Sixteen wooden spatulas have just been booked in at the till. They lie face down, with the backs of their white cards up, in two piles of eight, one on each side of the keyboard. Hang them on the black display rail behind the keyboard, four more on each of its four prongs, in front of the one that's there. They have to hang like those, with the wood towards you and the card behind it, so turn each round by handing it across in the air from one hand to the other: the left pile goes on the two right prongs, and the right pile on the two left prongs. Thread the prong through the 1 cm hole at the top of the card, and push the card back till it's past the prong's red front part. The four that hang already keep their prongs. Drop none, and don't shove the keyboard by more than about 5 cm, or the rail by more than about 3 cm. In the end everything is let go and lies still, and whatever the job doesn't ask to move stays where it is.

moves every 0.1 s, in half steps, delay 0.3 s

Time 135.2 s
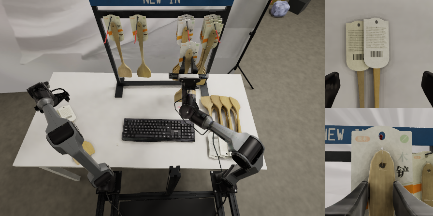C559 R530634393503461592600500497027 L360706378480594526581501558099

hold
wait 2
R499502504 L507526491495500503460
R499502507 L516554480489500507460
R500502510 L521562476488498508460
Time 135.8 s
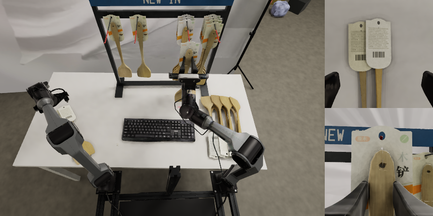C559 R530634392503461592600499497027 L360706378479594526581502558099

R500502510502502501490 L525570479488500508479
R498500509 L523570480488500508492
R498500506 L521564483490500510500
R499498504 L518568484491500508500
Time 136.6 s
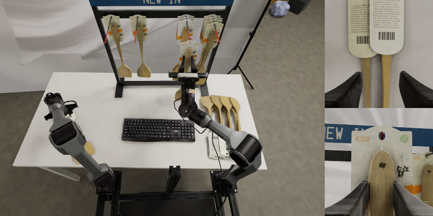C559 R530634394504460592600498495027 L364725370471595513580516558045

R499502507 L509578492
R498502506 L508556496
R499504507 L507546498
R500506510 L508542499
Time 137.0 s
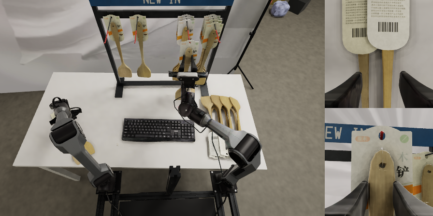C559 R530634395504460592600498495027 L364736367468594511579520558045

R498506512498500503490 L507544498
R497504510 L508542496
R497502508 L508536496
R499504507 L507528495
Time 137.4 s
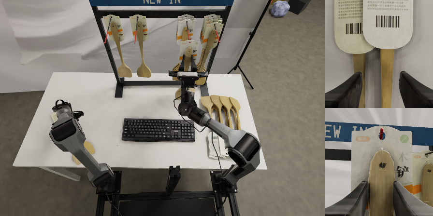C559 R530635396505460592600498494027 L364742367468594511579520558045

R500504510499500502490 L507526495
R500502516499502502490 L507526495
R498502519 L507528495
R498500519500502503490 L507528495
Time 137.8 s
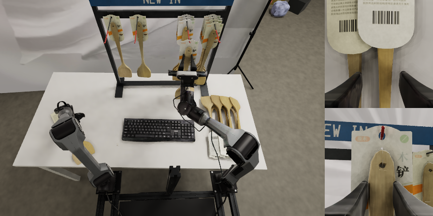C559 R530635397505460592600498494027 L364746367468594511579520558045

R500502513 L508524493
R499502507 L508518493
L508514493
L508512496
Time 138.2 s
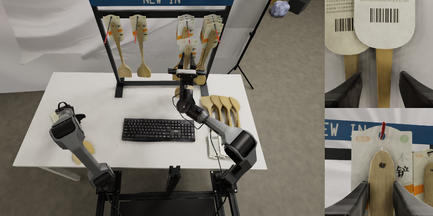C559 R530635400507460591600498492027 L364748367468594511579520557045

L508512496
L507510495
L504506498
hold
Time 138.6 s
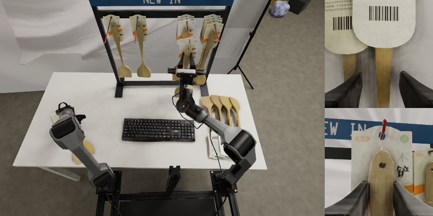C559 R530635401507460591600498492027 L364749367468594511579520557045

hold
hold
hold
R501500531499496502490 L500498500499500502460
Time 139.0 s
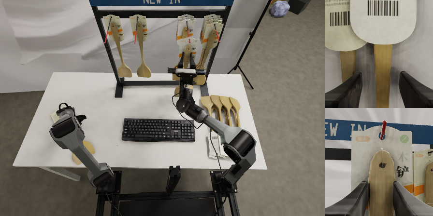C559 R530635401507460591600499492027 L365750366469594510579520557045

R500500561497492500490 L500498500499500502460
R498502570497490500490 L500500500500502500471
R495502577497488498490 L502500501500502500484
R496500582498488499490 L502500501500502500484
R496498576498488499490 L502500501500500500484
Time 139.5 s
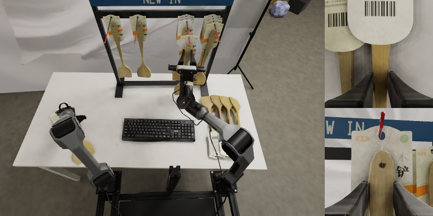C559 R530635406506461592600500493027 L365750366468594510579521558017

R496498573498492499490 L504492501
R496500576498494499490 L506484499501502498490
R497500552498496499524 L526462500504508495490
R497500526498496499524 L544442499507512491490
